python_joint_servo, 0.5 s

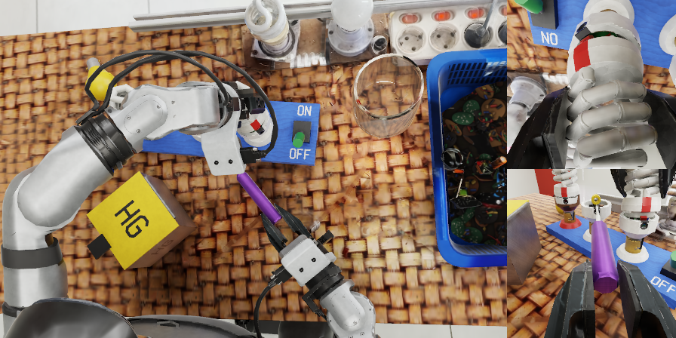R joints 30 -35 12 -33 22 -12 21, 191 -89 102, 75 65 -11, 65 -76 -1, 18. L joints -118 20 -110 36 -5 -30 -52, 348 -41 121, 27 -12 -95, -5 99 -14, 52. Camera 145 -202 853, 15 19 -97, 4 -98 -18
right.servo_j([0.529, -0.604, 0.205, -0.578, 0.385, -0.203, 0.367])
right.gripper.move(0.018)
left.servo_j([-2.052, 0.351, -1.916, 0.626, -0.081, -0.517, -0.913])
left.gripper.move(0.052)

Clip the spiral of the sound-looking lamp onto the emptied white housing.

right.gripper.move(0.003)
left.servo_j([-2.115, 0.284, -1.966, 0.369, -0.006, -0.192, -0.964])
left.gripper.move(0.040)
